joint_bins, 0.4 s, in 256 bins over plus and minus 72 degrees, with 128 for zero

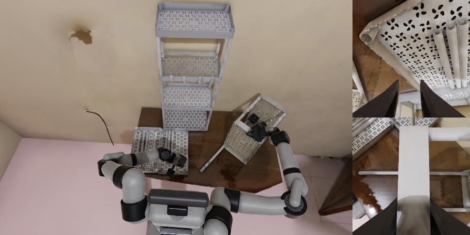R joints 39 104 57 -107 58 32 -58, 469 -378 313, 36 45 -82, 77 -64 -1, 34. L joints -36 38 -73 -110 -94 -34 -51, 356 7 104, 34 -14 -93, 41 91 1, 29. Camera -133 -1 1373, 53 4 -85, 8 -100 1

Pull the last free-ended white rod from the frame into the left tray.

128 128 128 128 128 128 128 0 132 91 127 155 120 116 129 84
